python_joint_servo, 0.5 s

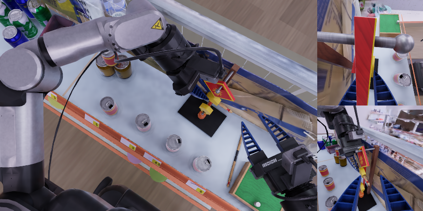R joints -97 -113 84 -130 5 -15 11, 414 -124 319, 59 78 -23, 81 -57 12, 40. L joints 72 162 95 -71 -35 -65 -30, 461 4 228, 0 -70 -71, -100 -1 0, 16. Camera 201 4 843, 25 15 -96, 52 -85 0
right.servo_j([-1.688, -1.973, 1.470, -2.264, 0.082, -0.259, 0.192])
right.gripper.move(0.040)
left.servo_j([1.257, 2.820, 1.664, -1.233, -0.615, -1.141, -0.517])
left.gripper.move(0.016)

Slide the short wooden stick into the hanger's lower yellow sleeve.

right.servo_j([-1.708, -1.826, 1.467, -2.095, 0.268, -0.434, 0.199])
left.gripper.move(0.008)
